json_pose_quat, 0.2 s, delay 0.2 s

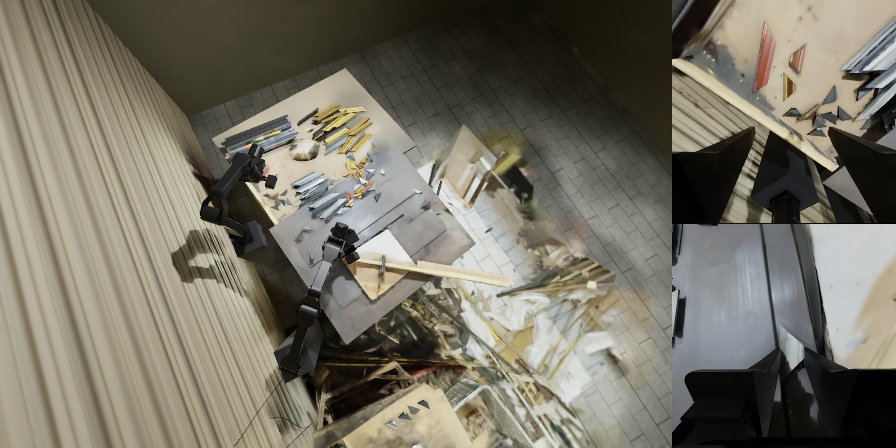R 459 64 59, 52 3 -86, 4 -100 -1, 25. L 178 500 129, 1 2 -100, 75 -66 -1, 86. Camera 296 -107 1340, 10 22 -97, 91 -42 0
{"right": {"position": [0.459, 0.064, 0.059], "rotation": [0.010, -0.963, -0.020, -0.269], "gripper": 0.025}, "left": {"position": [0.178, 0.500, 0.129], "rotation": [0.008, -0.911, -0.413, -0.008], "gripper": 0.086}}

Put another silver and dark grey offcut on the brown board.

{"right": {"position": [0.454, 0.063, 0.075], "rotation": [0.009, -0.963, -0.021, -0.267], "gripper": 0.019}, "left": {"position": [0.177, 0.500, 0.130], "rotation": [0.009, -0.911, -0.413, -0.008]}}
